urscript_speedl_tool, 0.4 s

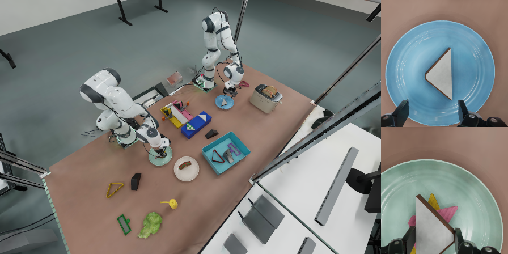R -239 1170 498, 1 100 0, 78 -1 -62, 52. L 389 1112 1114, -6 99 12, -93 -10 35, 65. Camera 1204, 0 83 55, 100 0 0

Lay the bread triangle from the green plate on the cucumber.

speedl(in_tool([0.000, -0.001, -0.008, 0.00, 0.00, 0.00]), a=5) # right
rq_move(99) # right
speedl(in_tool([0.000, 0.000, 0.000, 0.00, 0.00, 0.00]), a=5) # left
rq_move(59) # left
